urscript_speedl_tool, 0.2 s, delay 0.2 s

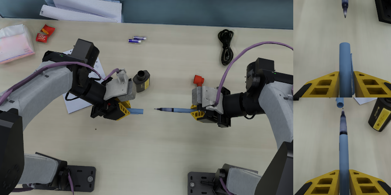R 132 687 172, -76 64 4, 5 1 100, 10. L -57 702 179, 72 64 -26, -4 -33 -94, 16. Camera 796, 0 96 29, 100 0 0

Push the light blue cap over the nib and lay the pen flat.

speedl(in_tool([0.000, 0.000, 0.000, 0.00, 0.00, 0.00]), a=5) # right
rq_move(255) # right
speedl(in_tool([0.002, 0.001, 0.000, 0.01, 0.00, 0.01]), a=5) # left
rq_move(255) # left
